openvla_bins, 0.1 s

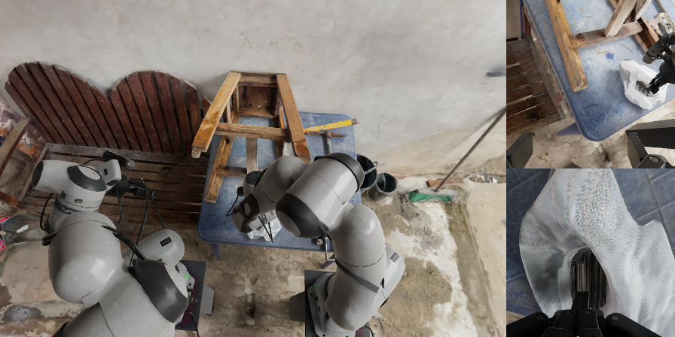R 14 236 1265, 2 58 81, 97 -20 12, 1. L -364 72 1003, 50 17 85, 81 28 -52, 88. Camera 1292, 2 -45 -89

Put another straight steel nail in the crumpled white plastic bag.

128 128 128 128 128 128 1 128 128 128 128 128 128 255
